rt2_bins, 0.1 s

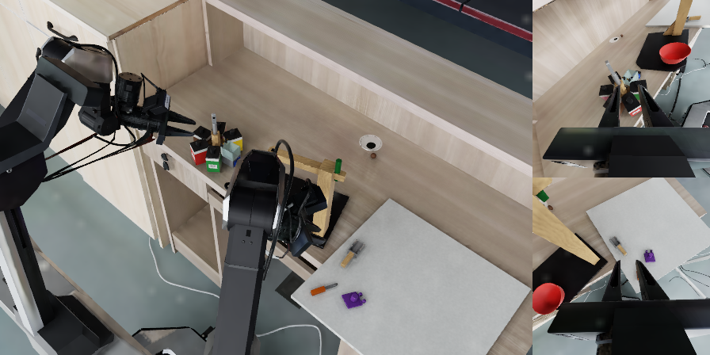R 406 -214 161, 66 -43 -62, -54 -84 1, 23. L 476 239 134, 64 -70 -31, -77 -59 -25, 27. Camera -151 -547 1073, 50 43 -75, 65 -76 0

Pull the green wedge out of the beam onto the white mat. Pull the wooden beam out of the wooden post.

0 133 131 138 124 121 127 197 125 125 131 132 119 121 188
